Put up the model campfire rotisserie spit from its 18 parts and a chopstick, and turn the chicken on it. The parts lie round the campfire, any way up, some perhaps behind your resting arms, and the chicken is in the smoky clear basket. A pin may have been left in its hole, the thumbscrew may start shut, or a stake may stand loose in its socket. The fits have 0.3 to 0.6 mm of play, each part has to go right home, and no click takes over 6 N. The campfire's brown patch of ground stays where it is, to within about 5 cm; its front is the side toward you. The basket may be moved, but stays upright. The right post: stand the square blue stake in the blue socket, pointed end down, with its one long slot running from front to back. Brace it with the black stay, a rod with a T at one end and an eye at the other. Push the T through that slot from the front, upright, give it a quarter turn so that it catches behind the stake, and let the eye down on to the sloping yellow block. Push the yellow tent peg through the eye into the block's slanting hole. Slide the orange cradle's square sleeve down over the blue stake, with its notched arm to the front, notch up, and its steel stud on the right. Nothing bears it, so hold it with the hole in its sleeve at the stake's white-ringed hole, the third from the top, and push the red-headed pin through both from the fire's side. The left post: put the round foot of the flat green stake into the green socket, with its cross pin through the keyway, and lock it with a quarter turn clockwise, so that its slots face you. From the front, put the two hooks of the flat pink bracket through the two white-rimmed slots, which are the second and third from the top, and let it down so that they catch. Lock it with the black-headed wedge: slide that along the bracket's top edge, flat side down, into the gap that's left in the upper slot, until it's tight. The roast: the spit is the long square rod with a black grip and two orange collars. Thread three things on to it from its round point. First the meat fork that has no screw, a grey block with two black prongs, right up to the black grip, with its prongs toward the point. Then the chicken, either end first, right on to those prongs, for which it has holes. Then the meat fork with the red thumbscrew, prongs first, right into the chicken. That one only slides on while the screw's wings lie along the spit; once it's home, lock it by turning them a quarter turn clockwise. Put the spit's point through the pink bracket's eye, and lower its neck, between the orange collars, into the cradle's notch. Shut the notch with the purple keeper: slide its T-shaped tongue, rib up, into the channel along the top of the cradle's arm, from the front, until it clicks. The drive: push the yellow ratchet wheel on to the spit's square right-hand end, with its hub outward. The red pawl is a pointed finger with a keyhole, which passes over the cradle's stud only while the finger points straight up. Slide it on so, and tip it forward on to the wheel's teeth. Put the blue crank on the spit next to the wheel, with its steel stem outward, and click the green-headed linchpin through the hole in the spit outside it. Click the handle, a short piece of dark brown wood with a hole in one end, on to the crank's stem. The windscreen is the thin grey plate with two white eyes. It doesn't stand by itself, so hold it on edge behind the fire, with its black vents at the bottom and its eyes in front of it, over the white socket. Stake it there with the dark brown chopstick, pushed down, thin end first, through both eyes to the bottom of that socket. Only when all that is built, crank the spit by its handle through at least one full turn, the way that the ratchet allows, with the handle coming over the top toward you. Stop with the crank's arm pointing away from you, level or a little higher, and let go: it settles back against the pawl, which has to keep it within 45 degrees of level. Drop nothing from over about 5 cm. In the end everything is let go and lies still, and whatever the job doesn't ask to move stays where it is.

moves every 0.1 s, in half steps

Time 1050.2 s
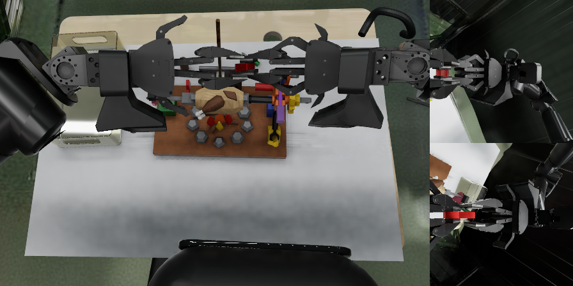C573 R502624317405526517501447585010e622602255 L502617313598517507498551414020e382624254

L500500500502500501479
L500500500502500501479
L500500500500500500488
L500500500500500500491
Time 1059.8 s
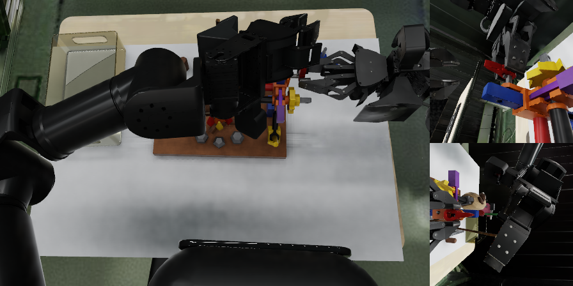C573 R528657329400506503503496600018e616623258 L532639344566539564425536556022e416632281

R489500499
R487498499
R488498497
R492498498
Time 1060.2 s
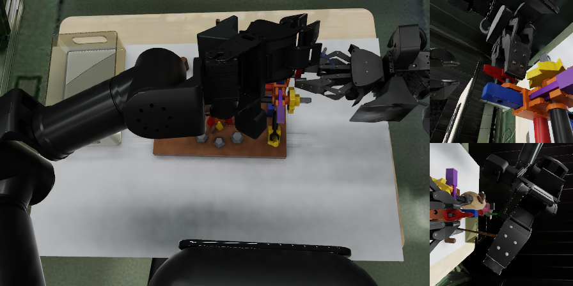C573 R527657329400506504503496600018e616624258 L532639344566539564425536556022e416632281

R496498498
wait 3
R496498500
R491500500501498498490
R487500499
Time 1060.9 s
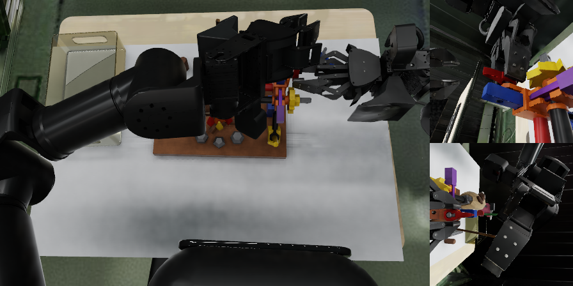C573 R525658329400507503503496600018e616624259 L532639344566539564425536556022e416632281

R487500499
R489500499
R489500499
R490500498
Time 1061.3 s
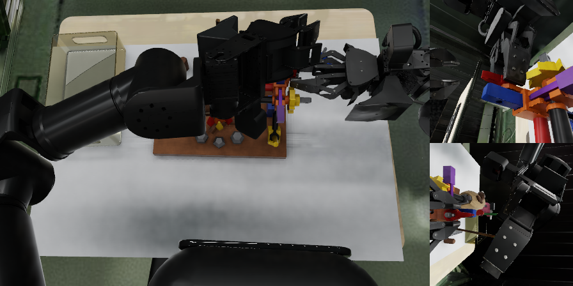C573 R524658329400507503503496600018e615624259 L532639344566539564425536556022e416632281

R492500498
R496500498
R501500498
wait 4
R498500499525500498490
